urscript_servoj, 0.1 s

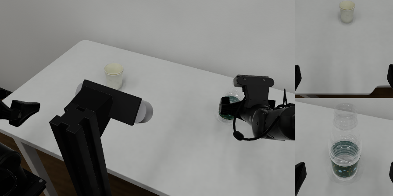R joints 21 100 -46 1 -18 -2, 428 -157 135, 79 28 -54, 33 -94 -1, 96. L joints -2 0 -29 4 64 -4, 104 310 241, 84 0 -55, 0 -100 -1, 96. Camera -154 -137 632, 67 31 -67, 42 -91 0
servoj([0.3667, 1.7528, -0.8055, 0.0090, -0.3149, -0.0327]) # right
rq_move(0) # right
servoj([-0.0272, 0.0035, -0.4995, 0.0662, 1.1220, -0.0658]) # left
rq_move(0) # left

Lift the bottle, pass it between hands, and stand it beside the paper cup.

servoj([0.3748, 1.8661, -0.9214, 0.0327, -0.3127, -0.0508]) # right
